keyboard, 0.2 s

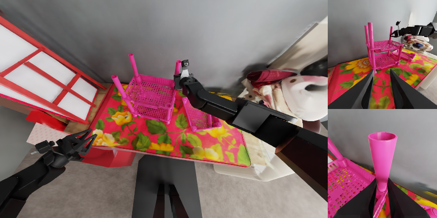R 75 361 437, -32 31 90, 94 1 33, 23. L -310 391 109, 61 5 79, 79 0 -61, 36. Base. Camera 671, 0 86 51, 100 0 0

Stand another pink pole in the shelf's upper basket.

R> a2 r6 w6 k3 q1 l1 x23 L> x1
